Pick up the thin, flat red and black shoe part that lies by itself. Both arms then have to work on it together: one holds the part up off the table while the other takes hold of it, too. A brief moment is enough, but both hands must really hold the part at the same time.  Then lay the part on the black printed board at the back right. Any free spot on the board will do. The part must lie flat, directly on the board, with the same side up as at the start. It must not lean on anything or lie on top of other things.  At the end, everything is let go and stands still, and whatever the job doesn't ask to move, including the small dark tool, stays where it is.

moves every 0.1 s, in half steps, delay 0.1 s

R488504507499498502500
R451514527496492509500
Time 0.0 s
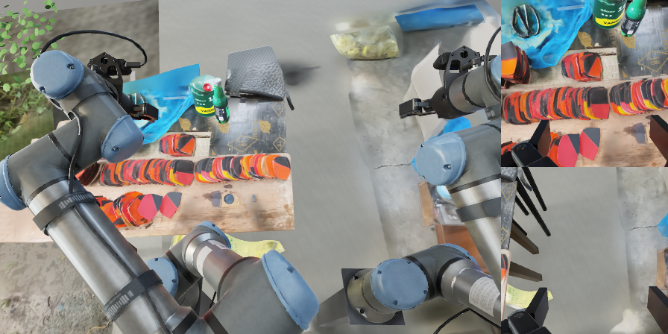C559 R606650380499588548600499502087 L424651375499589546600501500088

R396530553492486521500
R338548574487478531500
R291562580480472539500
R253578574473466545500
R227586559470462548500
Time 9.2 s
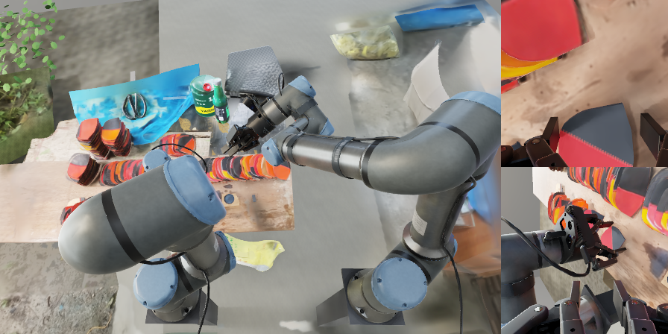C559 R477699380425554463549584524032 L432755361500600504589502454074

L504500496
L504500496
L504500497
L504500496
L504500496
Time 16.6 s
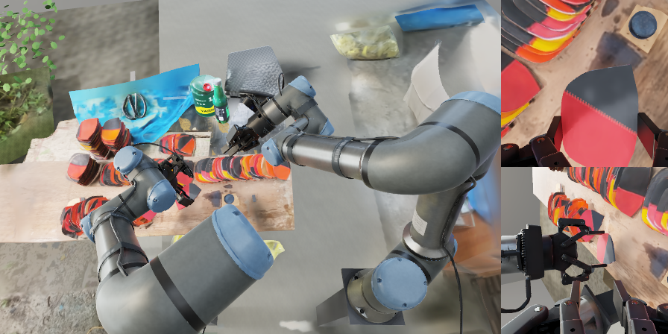C559 R477699380425554463549584524032 L443735362531594514562492422068

L542414536530532475500
L532430529525522481500
L521454517516512490500
L509478509508506497500
L501494503
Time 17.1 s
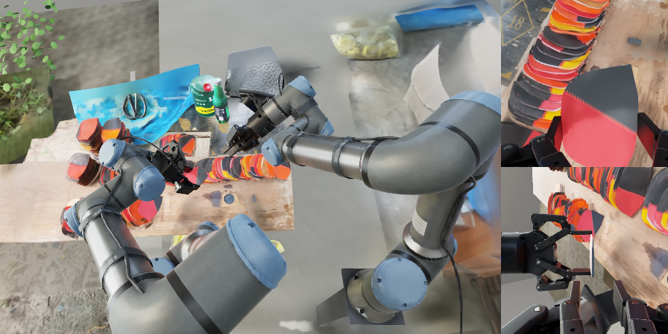C559 R477699380425554463549584524032 L451720368548584524545499410068

hold
hold
hold
R487510496
R454532484
R418560466
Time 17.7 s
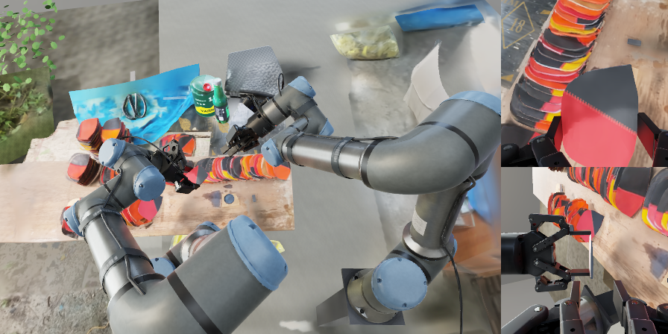C559 R475700380425554463549584524032 L451719368548584524544500410068

R398576449
R405572444499502502500
R433552456
R469526478
R492508494
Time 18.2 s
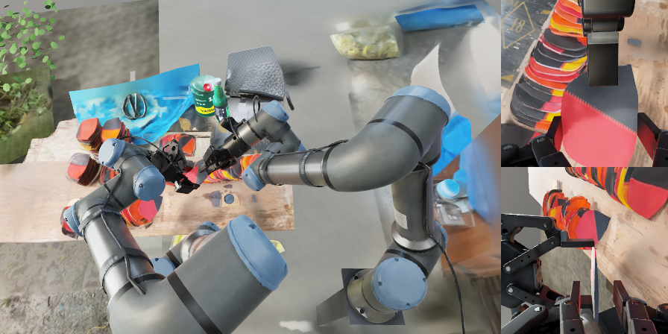C559 R457713371424553464548585524032 L451719368548584524544500410068

hold
hold
hold
R500500500500500500468
R500500500500500500468
R500500500500500500470
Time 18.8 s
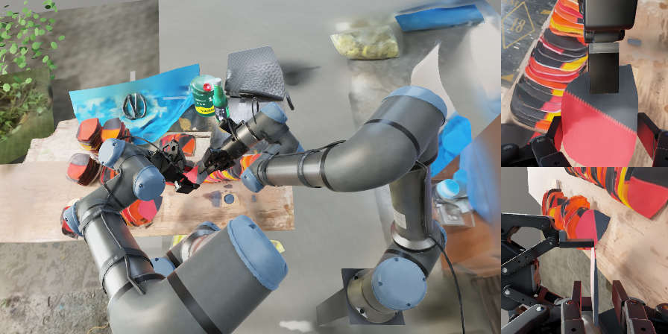C559 R457714370424553463548584524022 L451719368548584524544500410068

R500500500500500500487
hold
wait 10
L500502500500500500506
L502504501500500500506
L502506501500500500506
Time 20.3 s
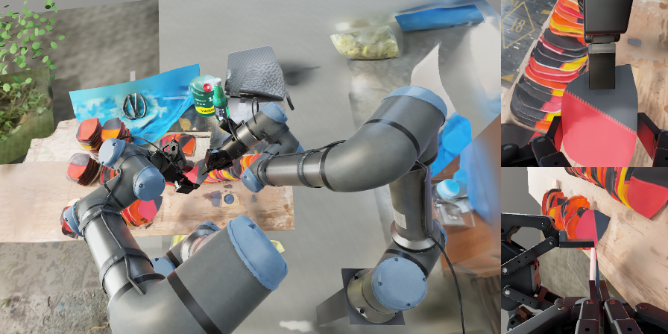C559 R457714370424553464548584524003 L451719369548584524544500410071

L504506500
L504504500
L504502500
L503502499501500498491
L503500499501500498491
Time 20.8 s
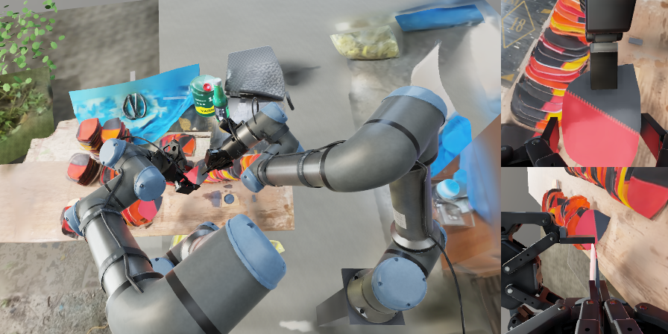C559 R457714370424554463548584524003 L451720369548584524544500410074

L503500499501500498492
hold
hold
hold
R498498499500500500529
R498498499500500500529
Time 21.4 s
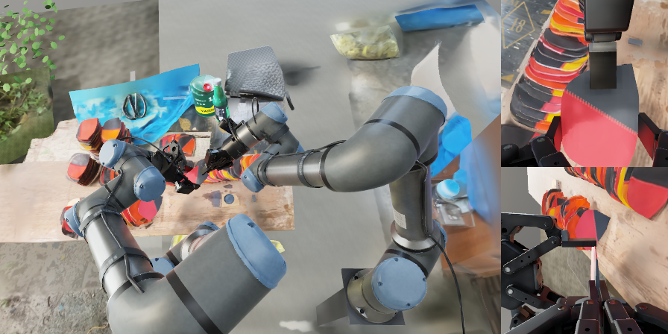C559 R457714370424554464548584524003 L451720369549584524544500410069

R498498499500500500528
R500498500500500500515
hold
hold
hold
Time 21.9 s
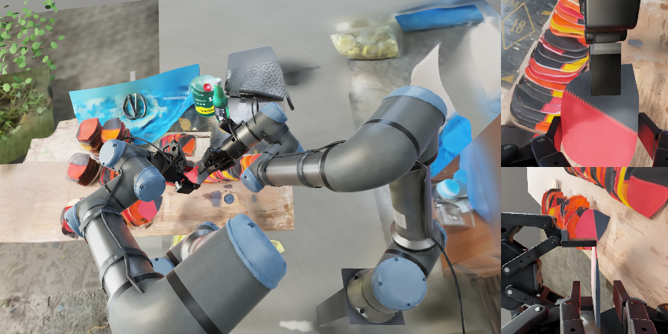C559 R457714370424554463548584523032 L452720369549584524544501410069

R504496506
R518486518
R540472537503498499500
R563456553504498497500
R581444562
R596434563
R607426559
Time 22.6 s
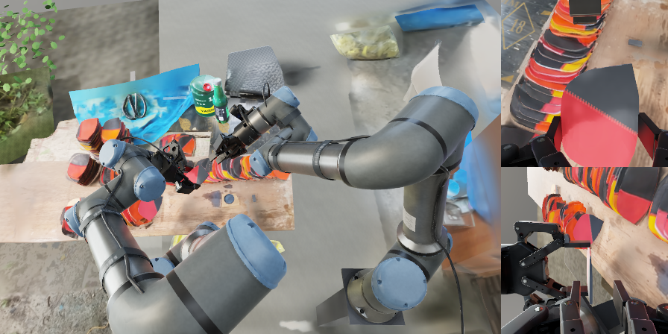C559 R468706380425555463549583525032 L452720369549584524544500410069

R612422553
R611420542
R605426532499500502500
R592434521
R571448515498502504500
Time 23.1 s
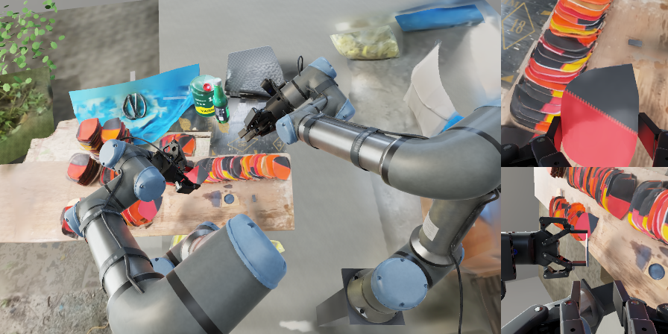C559 R493689390425555463549584525032 L452720369549584524544500410069

R543466508
R521486503
R506496501
hold
hold
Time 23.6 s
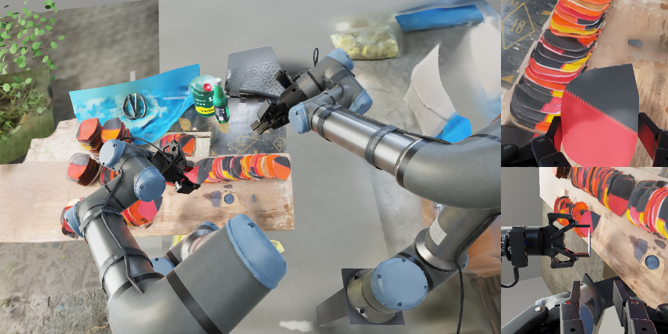C559 R500683391424554464548584524032 L452720369549584524544500410069

hold
L498498504497500501500
L495496515492500503500
L487490536486502506500
L483488561481504511500
L483492588478506518500
L494502615476506522500
L508518642476504526500
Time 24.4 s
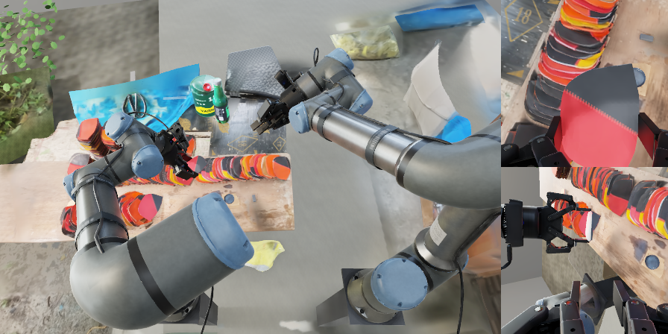C559 R500683391424554464548584524032 L449718381542590512542492409069

L533536664480502528500
L560556677482502531500
L589574680489500532500
L614588670493498532500
L633596651498498530500
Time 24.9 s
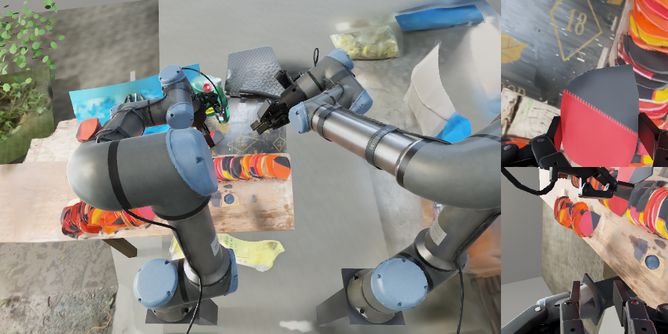C559 R500683391424554464548584524032 L461729418520598498543489410069

L640598627503498526500
L631590601505498521500
L607572568505498516500
L569546541504498511500
L531522518
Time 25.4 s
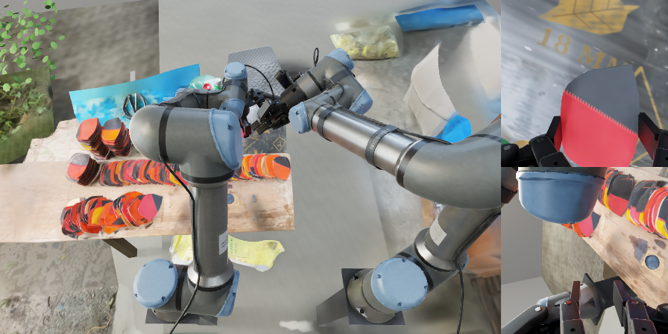C559 R500683391424554464548584524032 L488749442502600500545499411069

L508506506
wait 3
L501502503
L501506503
L500508500
L500508500
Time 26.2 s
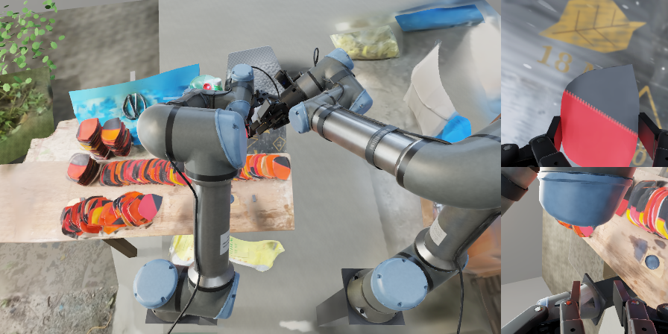C559 R500683391424554464548584524032 L491751443501600500546500411069

L501506498
L500508500
L500506500
L500508500
L499508497
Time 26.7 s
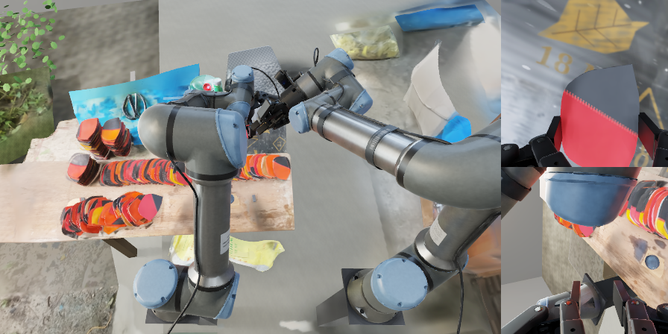C559 R500683391424554464548584524032 L491752444501600500546500411069

L499508497
L499508497
L500508500
L500508500
L500508500
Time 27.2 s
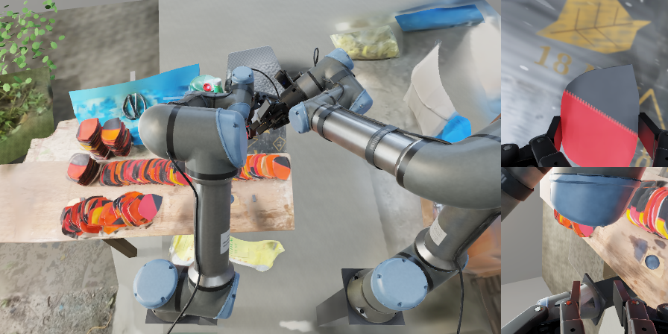C559 R500683391424554464548584524032 L491753443501600500546500411069

L500504500
hold
hold
hold
L499500497500500500519
L499500497500500500519
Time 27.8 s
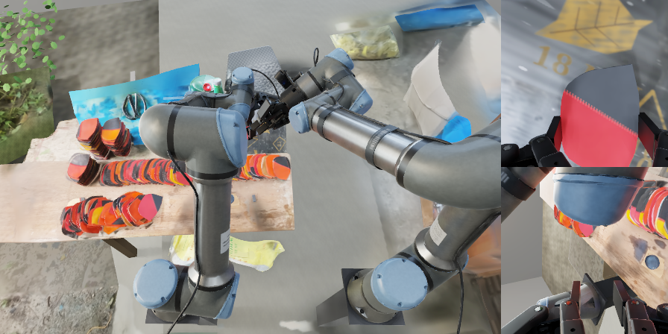C559 R500683391424554464548584524032 L491754444501600500546500411069

L498488499500500500519
L499474502501500498506
L499464502
L501462503
L501462503
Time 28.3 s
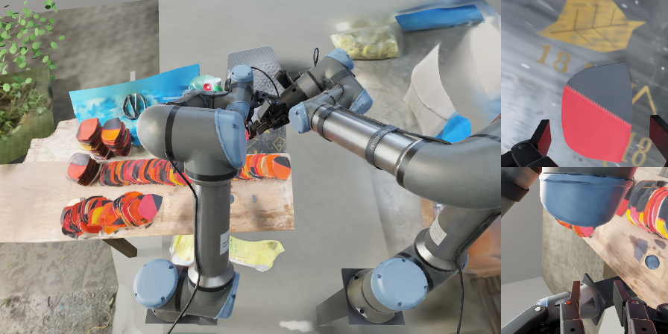C559 R500683391424554464548584524032 L491750443502600500546499411087

L499462502
L500464500
L500464500
L499474502
L499484502
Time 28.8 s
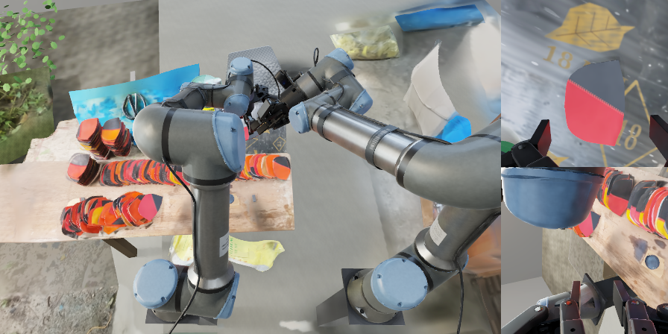C559 R500683391424554464548584524032 L491743443502600500546500411087

L501494503
L499496502
hold
hold
hold
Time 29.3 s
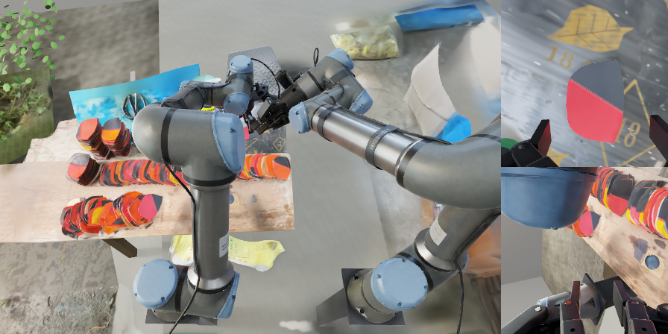C559 R500683391424554464548584524032 L491742443502600500546500411087

hold
hold
hold
hold
hold
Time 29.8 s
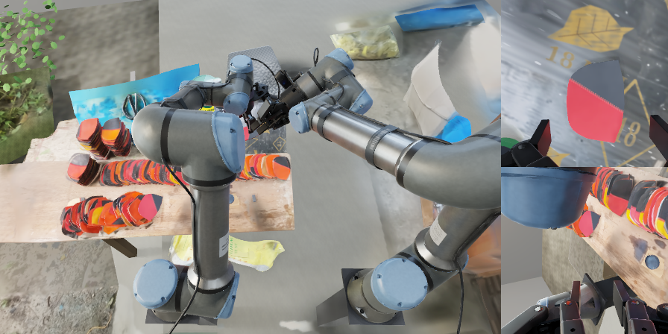C559 R500683391424554464548584524032 L491742443502600501546500411087

hold
hold
hold
hold
hold
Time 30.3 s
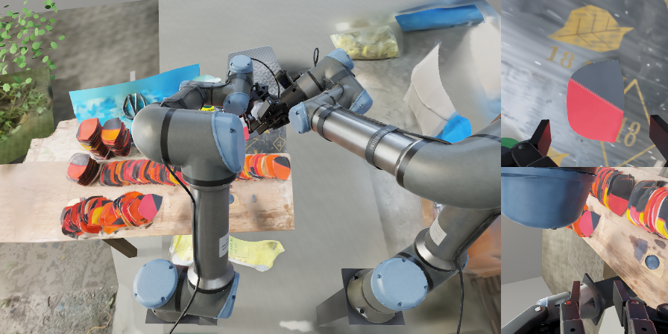C559 R500683391424554464548584524032 L491742443502600501546500411087

done
